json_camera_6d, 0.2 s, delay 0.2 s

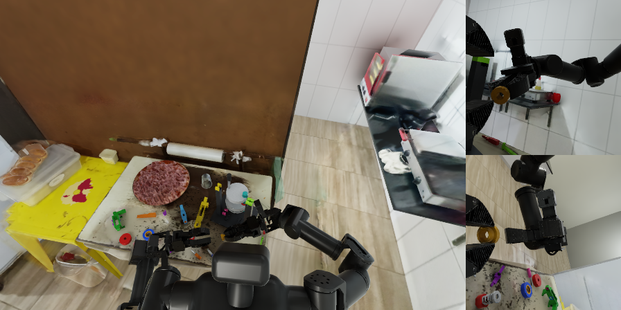R -27 371 1017, -95 32 -4, -18 -43 89, 20. L -111 364 992, 99 -12 12, 3 81 58, 53. Camera 1207, 2 -68 -73
{"right": {"position": [-0.027, 0.371, 1.017], "rotation": [-0.268, -0.844, -0.464, -0.179, -0.429, 0.885], "gripper": 0.020}, "left": {"position": [-0.111, 0.364, 0.992], "rotation": [0.169, 0.571, -0.804, 0.031, 0.812, 0.583], "gripper": 0.053}}

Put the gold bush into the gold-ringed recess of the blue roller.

{"right": {"position": [-0.031, 0.364, 1.011], "rotation": [-0.193, -0.884, -0.425, -0.164, -0.398, 0.903], "gripper": 0.000}, "left": {"position": [-0.111, 0.364, 0.992], "rotation": [0.169, 0.570, -0.804, 0.030, 0.812, 0.583], "gripper": 0.054}}
